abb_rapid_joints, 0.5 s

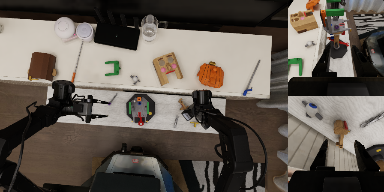R joints 9 117 -70 8 1 146, 377 -265 -34, 7 4 -100, -68 73 -2, 52. L joints -11 101 -63 5 -60 69, 352 116 150, 0 -92 -39, -100 0 0, 46. Camera 384 -34 870, 5 1 -100, 8 -100 -1
T_ROB_R: MoveAbsJ [9.3,116.9,-69.7,8.2,0.7,146.1], vmax, fine, tool0;
T_ROB_R: g_MoveTo 52.4;
T_ROB_L: MoveAbsJ [-11.3,101.1,-63.5,5.0,-59.9,68.7], vmax, fine, tool0;
T_ROB_L: g_MoveTo 45.9;

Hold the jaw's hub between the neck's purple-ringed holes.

T_ROB_R: MoveAbsJ [9.0,119.6,-69.9,7.1,0.6,146.7], vmax, fine, tool0;
T_ROB_R: g_MoveTo 52.0;
T_ROB_L: g_MoveTo 46.3;
